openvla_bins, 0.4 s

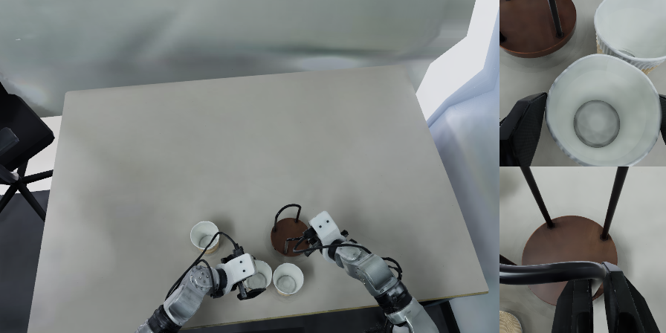R 144 164 974, -46 -22 86, 79 -55 28, 6. L 18 257 948, 75 8 66, 31 84 -45, 71. Camera 1042, -2 -47 -88

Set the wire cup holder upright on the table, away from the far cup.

150 131 128 127 125 121 0 125 126 123 127 127 128 255
